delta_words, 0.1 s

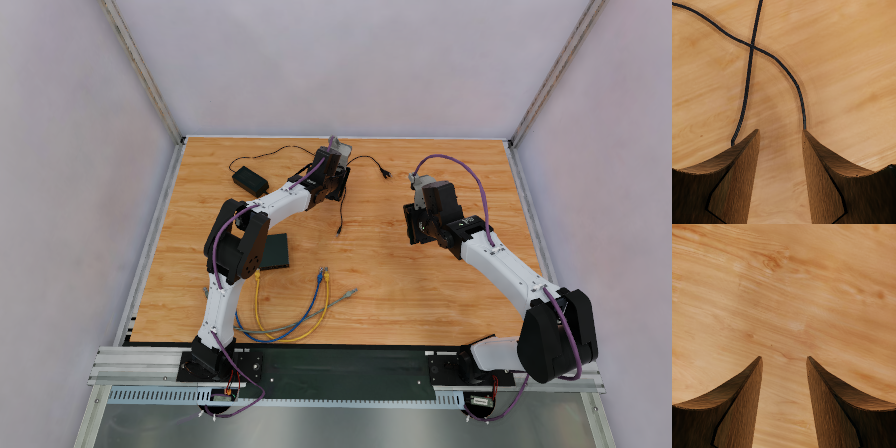R 208 839 476, -20 75 63, 96 1 29, 34. L -3 899 659, 30 65 70, 91 1 -41, 33. Camera 963, 0 86 51, 100 0 0

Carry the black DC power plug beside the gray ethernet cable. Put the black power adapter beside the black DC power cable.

R left 33 down 1 away 16 tipnear 1 cw 7 close 1 L left 49 up 33 away 13 tipaway 3 ccw 14 tipright 1 open 12
